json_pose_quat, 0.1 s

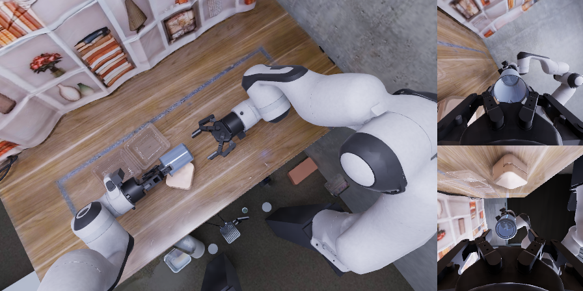R 502 -25 199, 1 100 -7, -100 1 2, 85. L 513 99 202, 0 -100 0, -46 0 89, 67. Camera 293 56 1042, 21 -15 -97, -59 -81 0
{"right": {"position": [0.502, -0.025, 0.199], "rotation": [0.479, -0.509, 0.525, 0.486], "gripper": 0.085}, "left": {"position": [0.513, 0.099, 0.202], "rotation": [0.686, 0.687, -0.166, 0.170], "gripper": 0.067}}

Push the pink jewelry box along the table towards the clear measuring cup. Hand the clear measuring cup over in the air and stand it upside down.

{"right": {"position": [0.511, -0.025, 0.197], "rotation": [0.501, -0.497, 0.502, 0.500]}, "left": {"position": [0.512, 0.090, 0.200], "rotation": [0.689, 0.686, -0.167, 0.165], "gripper": 0.027}}
